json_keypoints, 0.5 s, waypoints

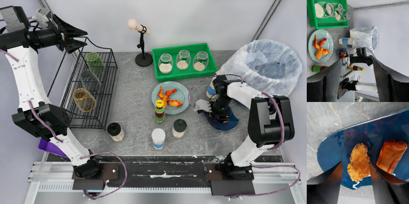R 259 -303 37, -10 7 -99, 99 -5 -11, 44. L 422 301 419, 67 -68 -30, 1 -39 92, 48. Camera -115 15 860, 50 3 -87, 1 -100 -3
{"right": {"points": [271.1, -311.2, 156.0, 227.3, -301.4, 40.3, 290.4, -304.4, 33.6]}, "left": {"points": [342.3, 382.4, 455.4, 422.7, 287.1, 450.9, 421.9, 313.9, 388.0]}}

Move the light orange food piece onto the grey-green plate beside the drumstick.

{"right": {"points": [272.0, -313.4, 139.7, 231.3, -302.2, 23.0, 294.0, -305.5, 17.8]}, "left": {"points": [342.1, 382.2, 455.7, 422.6, 287.0, 451.1, 421.7, 313.7, 388.4]}}
